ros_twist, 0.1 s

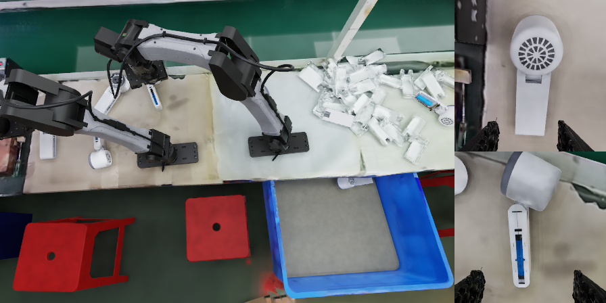R 222 210 121, 24 9 -97, 24 -97 -3, 64. L 94 590 120, 26 1 -97, 6 -100 1, 43. Camera -247 12 859, 27 -3 -96, -10 -100 0

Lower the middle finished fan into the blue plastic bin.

right_twist: {linear: {x: -0.003, y: 0.021, z: -0.005}, angular: {x: 0.00, y: -0.01, z: 0.06}}
right_gripper: {position: 0.065}
left_twist: {linear: {x: 0.000, y: 0.000, z: 0.000}, angular: {x: 0.00, y: 0.00, z: 0.00}}
left_gripper: {position: 0.044}
